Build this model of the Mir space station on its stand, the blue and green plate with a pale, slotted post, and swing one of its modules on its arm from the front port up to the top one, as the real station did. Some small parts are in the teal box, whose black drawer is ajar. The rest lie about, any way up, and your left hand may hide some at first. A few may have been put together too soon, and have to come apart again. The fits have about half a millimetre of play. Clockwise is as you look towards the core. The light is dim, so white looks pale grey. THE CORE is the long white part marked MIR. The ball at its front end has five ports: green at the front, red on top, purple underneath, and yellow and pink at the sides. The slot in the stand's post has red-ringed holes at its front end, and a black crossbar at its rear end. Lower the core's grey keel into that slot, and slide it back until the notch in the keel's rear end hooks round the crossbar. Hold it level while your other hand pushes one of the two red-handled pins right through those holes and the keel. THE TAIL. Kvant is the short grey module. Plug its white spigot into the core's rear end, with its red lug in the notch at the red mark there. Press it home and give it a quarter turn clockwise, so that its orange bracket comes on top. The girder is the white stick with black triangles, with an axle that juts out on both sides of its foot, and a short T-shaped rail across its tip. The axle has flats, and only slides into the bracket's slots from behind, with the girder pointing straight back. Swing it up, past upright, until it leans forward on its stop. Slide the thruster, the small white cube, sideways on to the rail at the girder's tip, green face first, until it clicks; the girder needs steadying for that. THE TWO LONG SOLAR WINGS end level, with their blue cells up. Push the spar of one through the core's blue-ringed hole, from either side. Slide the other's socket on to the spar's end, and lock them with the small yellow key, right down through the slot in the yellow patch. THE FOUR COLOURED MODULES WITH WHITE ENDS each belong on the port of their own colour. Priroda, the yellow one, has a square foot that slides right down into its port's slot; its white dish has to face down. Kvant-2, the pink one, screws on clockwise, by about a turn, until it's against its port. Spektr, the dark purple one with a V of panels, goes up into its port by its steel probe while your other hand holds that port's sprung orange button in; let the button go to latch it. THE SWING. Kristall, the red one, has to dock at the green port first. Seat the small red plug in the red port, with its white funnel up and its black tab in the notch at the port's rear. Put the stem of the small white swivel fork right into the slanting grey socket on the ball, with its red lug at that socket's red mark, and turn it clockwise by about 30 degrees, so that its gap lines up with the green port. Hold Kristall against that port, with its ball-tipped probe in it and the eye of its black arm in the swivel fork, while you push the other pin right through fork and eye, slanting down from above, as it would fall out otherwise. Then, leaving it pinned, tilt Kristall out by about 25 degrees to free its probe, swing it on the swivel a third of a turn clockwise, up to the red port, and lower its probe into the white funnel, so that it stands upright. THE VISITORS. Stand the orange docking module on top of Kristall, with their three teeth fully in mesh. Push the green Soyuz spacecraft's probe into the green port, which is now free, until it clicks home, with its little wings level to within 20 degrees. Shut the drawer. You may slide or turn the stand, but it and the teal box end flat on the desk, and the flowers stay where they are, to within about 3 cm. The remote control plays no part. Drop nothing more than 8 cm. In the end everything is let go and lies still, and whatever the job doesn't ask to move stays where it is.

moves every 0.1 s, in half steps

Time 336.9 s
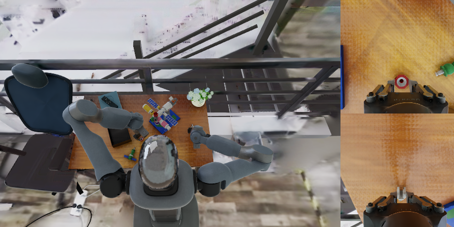C561 R543839404500582557400501499018e621755321 L448838383501600502430502429030e398691356

R502502496
R502502496
R502502496
R500502496
R500502496
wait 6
R500472498 L500472502
R500442498502498500490 L500446502
R487424505514484504490 L498428514
R480428500518472504490 L493424521500502496490
R479436491518466502490 L486412535e466466450
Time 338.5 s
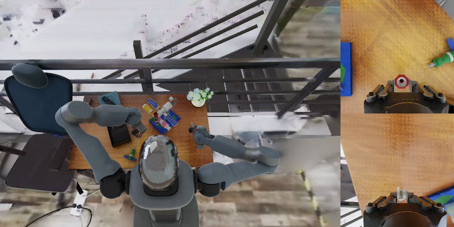C561 R541828403493579561401500489018e625749317 L446826384500600501430501429030e395683350

R477436491520466502490 L479404542
R477438487520466504490 L488398549
R477438489520466504490 L496398548502502496490
R481440490520468502490 L522404551
R481440490520468502490 L540410553
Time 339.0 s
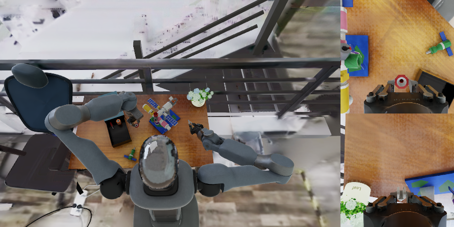C561 R535811400468566569410503456018e630734302 L446800394502600501429502429030e393675341

R481440490520466504490 L567424550e530488516
R481438492520466504490 L579436547504502496490e537494524
R487446494518472502490 L580454538
R490452499516478502490 L569464532
R490458499514480502490 L561470527
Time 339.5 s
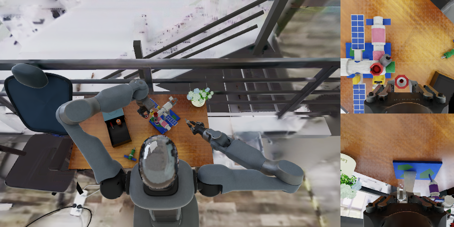C561 R531799397448554566425508435018e632725292 L463787403503600502429504430030e403672346

R482466500514478502490 L563472528
R472474501514478502490 L565472528
R472478501514478502490 L563472528
R458476499516474502490 L542506519e519518524
R450476498520470502490 L521538512500500496490e501532528
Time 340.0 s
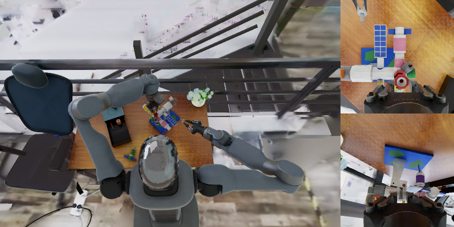C561 R524793396435546560439516422018e632724292 L476783409503600503429504430030e413672351

R444474497522466503490 L508536501
R448476498520466502490 L502510500
R448474498520468504490
R446474498520468502490
R446476498520468502490
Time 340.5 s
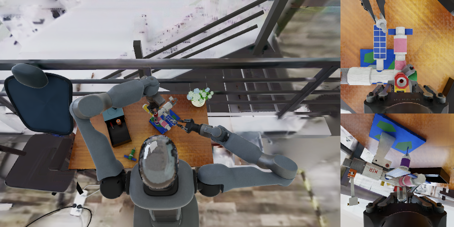C561 R509788393418535544464529411018e631731300 L476787408504600502429504430030e412675353

R446472500522468505490e489554539
R448476500520468502490e485560543
R448478498518468502490 Le491510505
R448476500520468504490 Le491512505
R447474502522468505490
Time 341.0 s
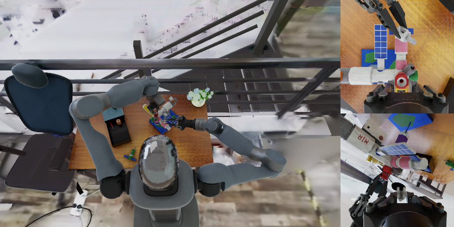C561 R492782391405526520494545411018e626745313 L477787409505600503429505430030e411676354

R448474500522468503490
R446472500522468503490
R469482504512482501490
R475486507510484501490
R470484500514480502490
